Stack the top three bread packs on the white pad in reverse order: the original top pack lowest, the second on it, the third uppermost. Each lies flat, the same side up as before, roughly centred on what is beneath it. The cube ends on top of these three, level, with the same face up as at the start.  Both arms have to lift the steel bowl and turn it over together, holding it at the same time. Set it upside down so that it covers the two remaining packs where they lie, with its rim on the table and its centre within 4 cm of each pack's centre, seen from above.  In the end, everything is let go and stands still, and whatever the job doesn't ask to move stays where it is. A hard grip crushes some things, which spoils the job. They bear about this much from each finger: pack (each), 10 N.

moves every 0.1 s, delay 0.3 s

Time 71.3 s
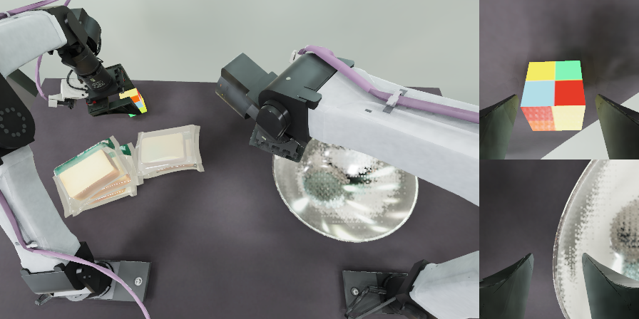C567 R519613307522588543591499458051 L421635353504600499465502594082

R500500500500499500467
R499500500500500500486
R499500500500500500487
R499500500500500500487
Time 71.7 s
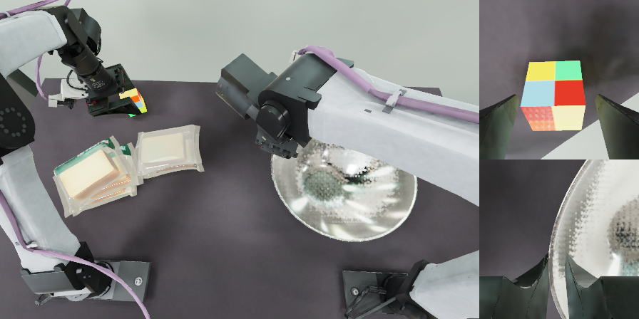C567 R519613307522588543591498458014 L421635353504600499465502594082

R489499511
R479498523
R467498534
R459495542502500505490
R463493537503501507490
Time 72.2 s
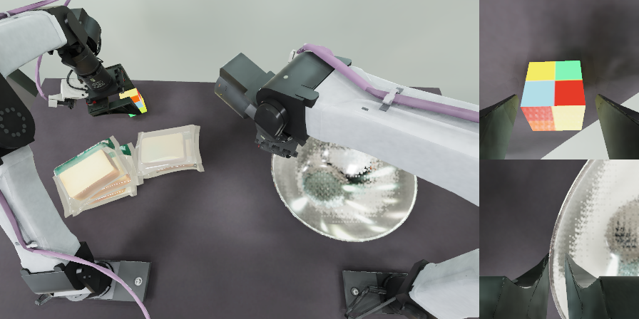C567 R519613308524587542591495458014 L421635353504600499465502594082

R471494529503502507490
R482496517502502506490
R487497512502503506490
R490497509501503506490
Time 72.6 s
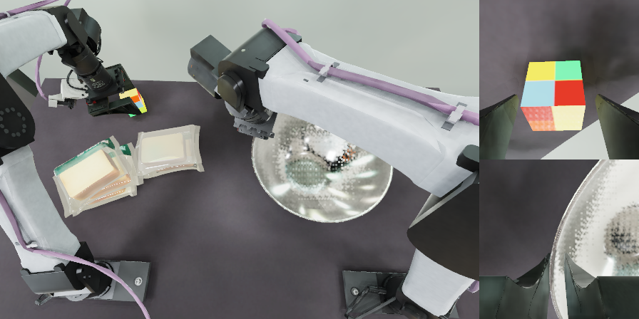C567 R510614317525587542592492461013 L421635353504600499465502594082

R491497509501503506490
R491497508502503506490
R492497508502503506490
R492498507501503506490
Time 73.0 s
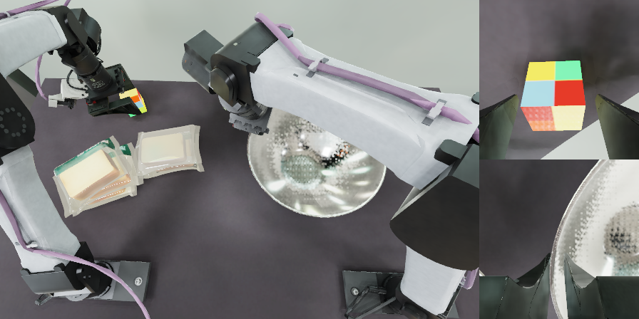C567 R508613319525587542592492461013 L421635353504600499465502594082

R493498505501502505490
R494499503501502504490
R494499502501501504490
R494499502501501504490
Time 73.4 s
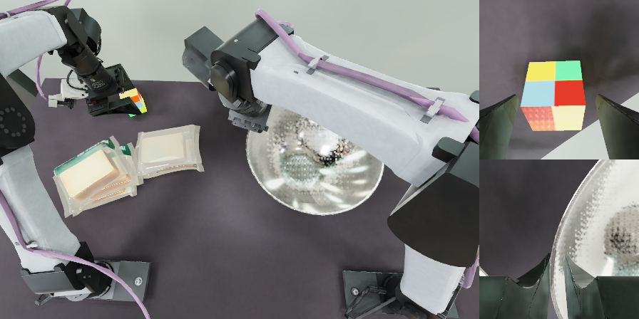C567 R508613320524587543592494460013 L421635353504600499465502594082

R495499501500501503490
R497499499
R498499499
R499499498
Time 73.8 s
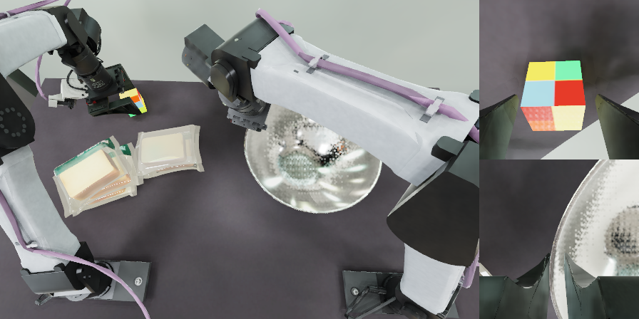C567 R507613321523587544591496460013 L421635353504600499465502594082

R499500498
R499500498499501501530 L500500500500500500460
R499500498499501501530 L500500500500500500460
R502499497499499499523 L500500500500500500460
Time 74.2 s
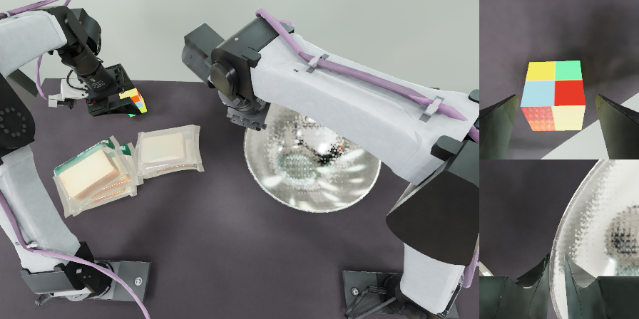C567 R507613322523587544591497459013 L421635353504600499465502594082

R508499498500497495500 L500500500500500500460
R510499498500497494500 L500500500500500500460
R510499499500497494500 L500500500500500500460
R509499499500497494500
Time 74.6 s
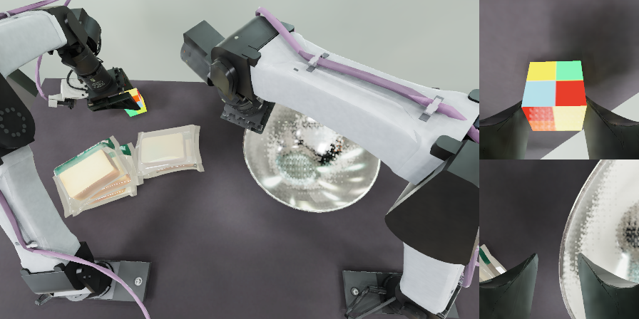C567 R503613322518589542590503456042 L421635353504600499465502594049

R507485500501497495500 L500487500
R505470501501498497500 L500473500500501501490
R502456505506493499500 L499457497503512501490
R500452507510488499500 L498445498508522501490
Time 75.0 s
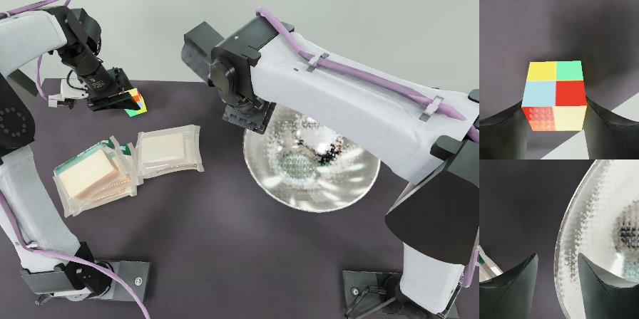C567 R505613321520589541590499457042 L421635353504600499465502594049

R513457505512478495505 L497438482510533500490
R521451505517469494505 L495428469511540500490
R539451503519463490509 L493426453510544500490
R554459500518461484507 L494435440507546500490
